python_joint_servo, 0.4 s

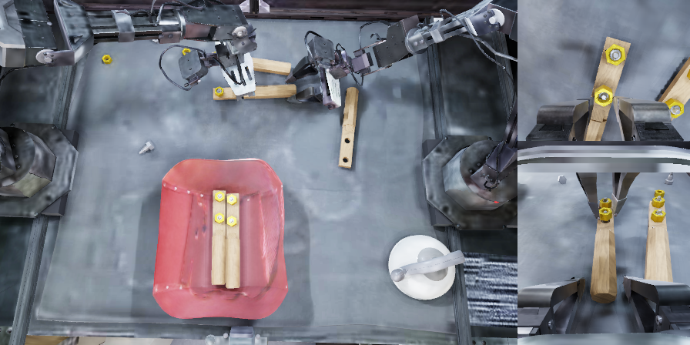R joints -51 23 40 105 47 -148, 214 -89 21, -10 84 -53, 99 10 -2, 40. L joints 25 33 -9 0 67 -175, 206 24 40, -1 2 -100, 94 34 0, 18. Camera -246 -27 831, 30 1 -95, 3 -100 0
right.servo_j([-0.890, 0.402, 0.702, 1.826, 0.825, -2.590])
right.gripper.move(0.040)
left.servo_j([0.440, 0.573, -0.162, -0.007, 1.169, -3.060])
left.gripper.move(0.018)

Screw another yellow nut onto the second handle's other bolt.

right.gripper.move(0.039)
left.servo_j([0.440, 0.576, -0.147, 0.004, 1.153, -2.509])
left.gripper.move(0.000)
